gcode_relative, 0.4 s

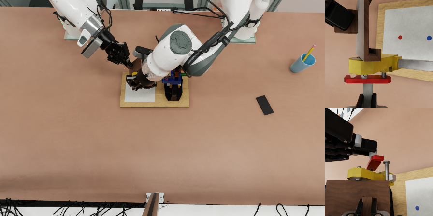R 409 -126 259, 45 65 -61, 2 -70 -72, 13. L 510 -95 238, -4 -48 -88, -6 88 -48, 12. Camera 840 27 936, -32 0 -95, -1 100 0

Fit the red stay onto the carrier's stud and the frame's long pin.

T1 G91 G1 X0.0 Y0.0 Z0.0 A0.0 B0.0 C0.0 S0.0
T2 G91 G1 X-8.1 Y0.8 Z0.9 A0.0 B0.0 C0.0 S0.0
